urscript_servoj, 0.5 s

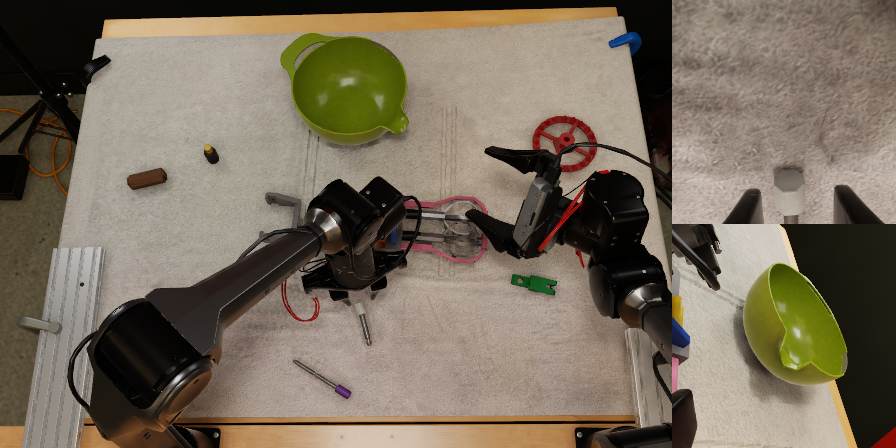R joints 10 75 -27 -23 -42 -65, 338 -127 167, 59 77 -25, 61 -21 76, 88. L joints -41 103 -68 65 9 -57, 225 46 40, -17 -6 -98, 24 -97 2, 29. Camera -33 17 968, 37 6 -93, 0 -100 -7
servoj([0.1680, 1.3082, -0.4743, -0.4018, -0.7345, -1.1316]) # right
rq_move(30) # right
servoj([-0.7243, 1.8047, -1.1879, 1.1315, 0.1638, -0.9910]) # left
rq_move(182) # left

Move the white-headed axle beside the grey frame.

servoj([-0.7399, 1.8457, -1.1491, 1.0710, 0.1542, -1.0091]) # left
